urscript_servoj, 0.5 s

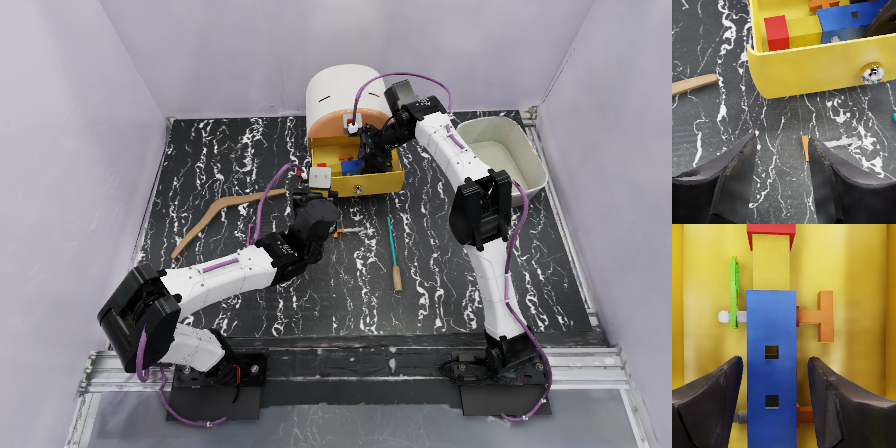R joints 21 140 137 -63 -46 -64, 473 -17 131, 0 76 -64, 99 6 8, 49. L joints -50 80 46 6 -43 -17, 324 84 173, 94 -7 -34, -8 -100 -3, 40. Camera -178 25 951, 50 2 -86, 0 -100 -3
servoj([0.3600, 2.4445, 2.3841, -1.0914, -0.8063, -1.1174]) # right
rq_move(118) # right
servoj([-0.8792, 1.3876, 0.8105, 0.1046, -0.7471, -0.2992]) # left
rq_move(144) # left

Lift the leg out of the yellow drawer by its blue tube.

servoj([0.3621, 2.4454, 2.3788, -1.0881, -0.8042, -1.1208]) # right
rq_move(128) # right
rq_move(142) # left
